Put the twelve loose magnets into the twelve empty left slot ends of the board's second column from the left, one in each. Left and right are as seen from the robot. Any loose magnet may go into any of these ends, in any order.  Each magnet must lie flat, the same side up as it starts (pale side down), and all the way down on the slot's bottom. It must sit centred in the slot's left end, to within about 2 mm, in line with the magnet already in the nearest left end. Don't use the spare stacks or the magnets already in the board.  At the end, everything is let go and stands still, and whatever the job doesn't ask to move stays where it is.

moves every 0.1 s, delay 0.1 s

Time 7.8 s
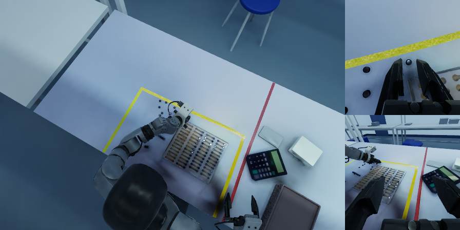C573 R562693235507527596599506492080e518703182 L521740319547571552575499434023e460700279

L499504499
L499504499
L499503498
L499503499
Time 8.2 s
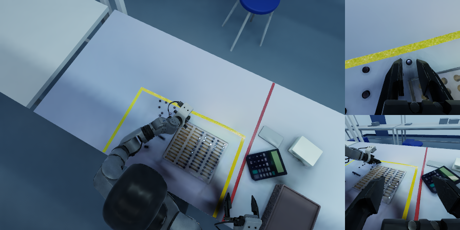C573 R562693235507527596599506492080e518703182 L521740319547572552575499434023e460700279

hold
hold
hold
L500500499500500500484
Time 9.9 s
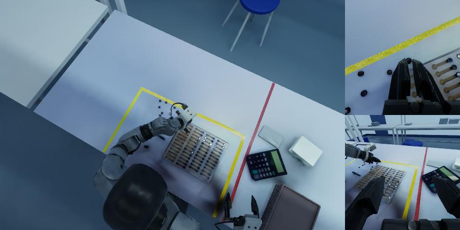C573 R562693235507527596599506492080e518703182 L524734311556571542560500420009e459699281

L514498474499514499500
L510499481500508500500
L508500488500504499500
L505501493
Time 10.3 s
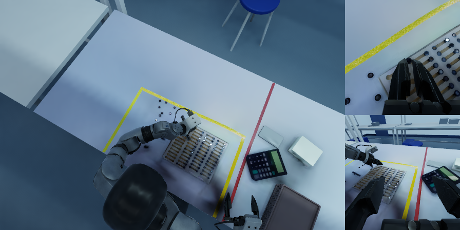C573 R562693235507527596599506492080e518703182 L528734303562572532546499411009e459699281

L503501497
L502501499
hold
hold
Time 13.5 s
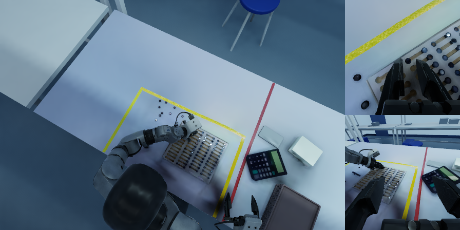C573 R562693235507527596599506492080e518703182 L529739301563571532546499411021e459701279

L481484521499492500500
L466488537499486500500
L456494546499483500500
L453501550499481499500
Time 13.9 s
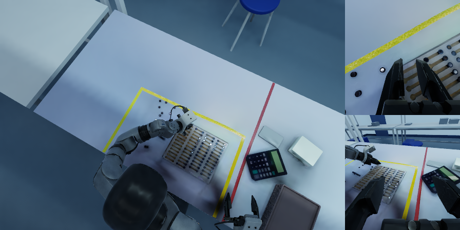C573 R562693235507527596599506492080e518703182 L521735311558571540556501417021e455699281

L455503549499482498500
L466505539499485498500
L473506530499489499500
L484507517499493500500
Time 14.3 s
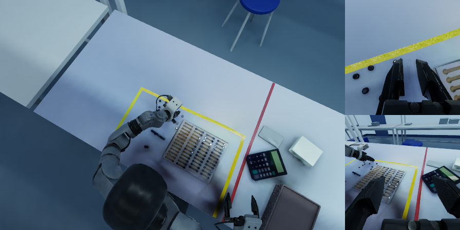C573 R562693235507527596599506492080e518703182 L508736325550571549571499429021e448698283

L488508512500495501500
L493508507500497500500
L496508504
L497507502
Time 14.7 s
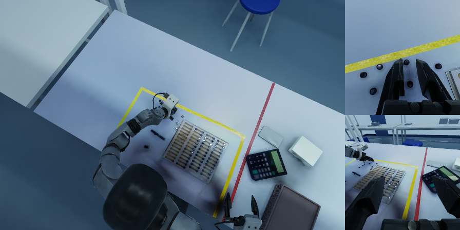C573 R562693235507527596599506492080e518703182 L505739329548571551574498433021e448698283

L497506501
L497506501
L497505501
L498504500
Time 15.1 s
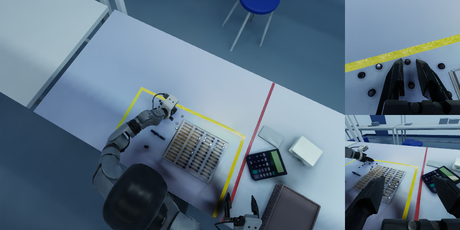C573 R562693235507527596599506492080e518703182 L505740329548571551574498433021e448698282

L498503500
L497502501
L497502501
L497502501
L497501501
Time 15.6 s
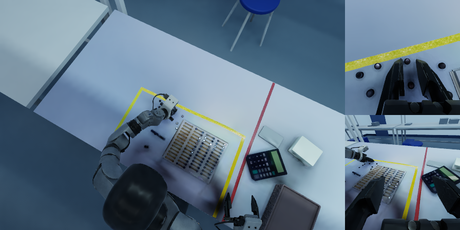C573 R562693235507527596599506492080e518703182 L505741329548571551574498433021e448698282

L498500501
hold
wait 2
L500500500500500500485
L500500500500500500485
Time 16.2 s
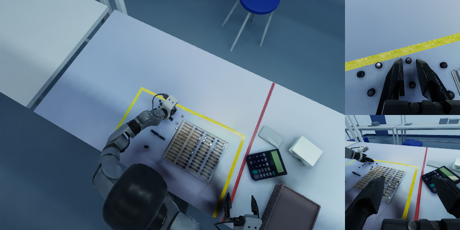C573 R562693235507527596599506492080e518703182 L504741329547571551575498433017e448698282

L500500500500500500494
hold
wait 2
L500495500
L500491500
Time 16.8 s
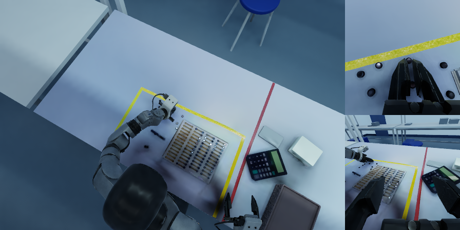C573 R562693235507527596599506492080e518703182 L504741329547571552575499433009e448698282

L508486490500504500500
L518482480500508499500
L533484461500514499500
L542488448500518499500
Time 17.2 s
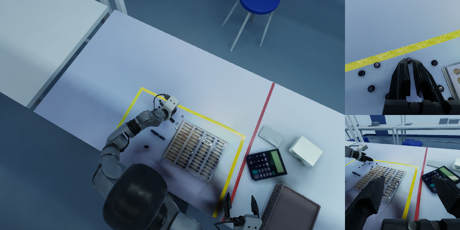C573 R562693235507527596599506492080e518703182 L506737325549572550571501430009e448698282

L548494439499521499500
L546499439500521499500
L536502451500517500500
L527503463500513500500
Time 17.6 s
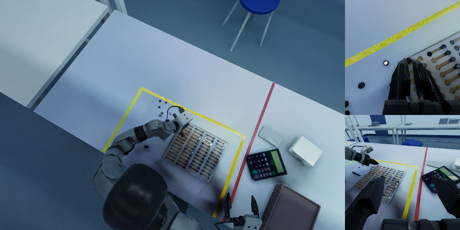C573 R562693235507527596599506492080e518703182 L521736306560571536553499415009e453701280

L517504478501508500500
L512505486501506500500
L507505493
L505505496
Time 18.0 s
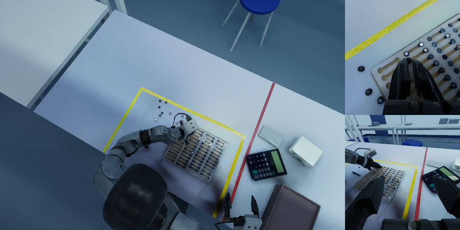C573 R562693235507527596599506492080e518703182 L526738299562572531545500411009e457701279

L504504497
L503504497
L503503497
L503504497
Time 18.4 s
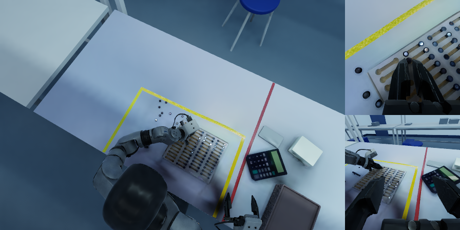C573 R562693235507527596599506492080e518703182 L527739299563571531544500410009e457702279

L502503496
L502502496
L502501496
L503501496
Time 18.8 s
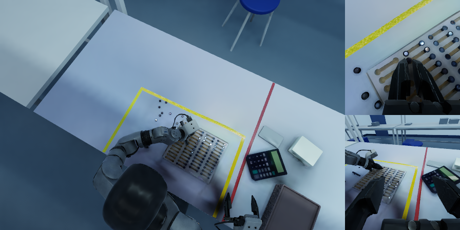C573 R562693235507527596599506492080e518703182 L527740299563571531544500410009e457702278

L503501496
L502501496
L502500497
hold
hold
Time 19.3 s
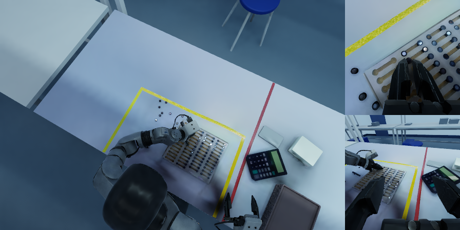C573 R562693235507527596599506492080e518703182 L527740298563571530544500410009e457702278

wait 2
L500500500500500500513
L500500500500500500513
L500500500499500500508
hold
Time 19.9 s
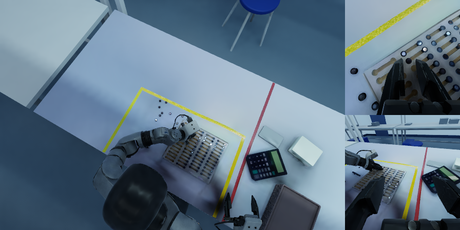C573 R562693235507527596599506492080e518703182 L527740298563571530544500410021e457702278

hold
hold
hold
L499499500
L500495500
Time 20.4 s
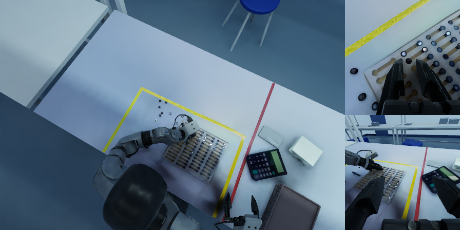C573 R562693235507527596599506492080e518703182 L527740298563571530544499410021e457702278

L500490500
L490486508500495499500
L480484516500491499500
L462489531500485499500
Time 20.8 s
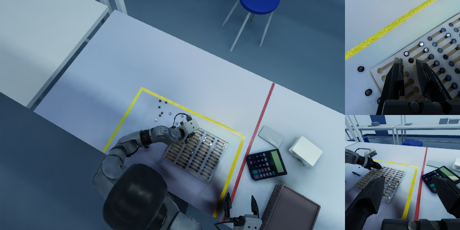C573 R562693235507527596599506492080e518703182 L525737300561572533547500412021e455701279

L451494538500482499500
L447498542500480498500
L451500540500481497500
L464501532500485497500
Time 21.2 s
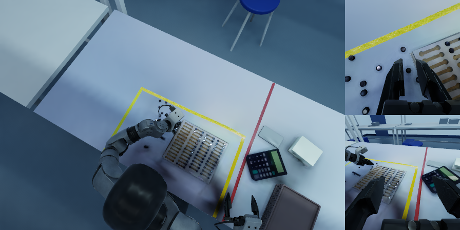C573 R562693235507527596599506492080e518703182 L508737313552572546565501424021e445701279

L474502525500489498500
L484506514500493499500
L489508509500495499500
L494507505
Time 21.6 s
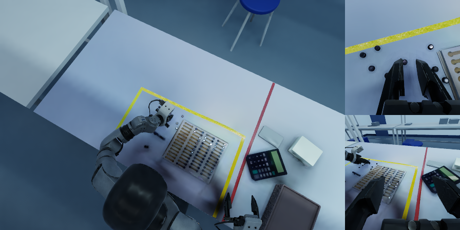C573 R562693235507527596599506492080e518703182 L500738320548572551574499432021e441701278

L496506504
L497506502
L498507501
L498506501
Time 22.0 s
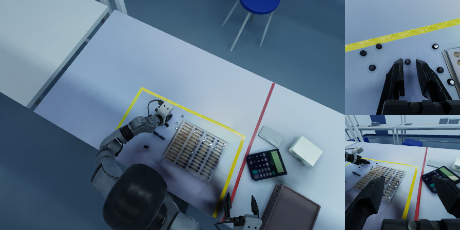C573 R562693235507527596599506492080e518703182 L499740321547571552575498434021e440701278

L498505501
L497503500
L498503500
L498502500
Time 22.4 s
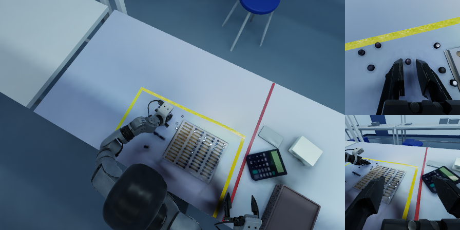C573 R562693235507527596599506492080e518703182 L499741321547571552575498434021e440702277

L498501501
L498501500
hold
hold
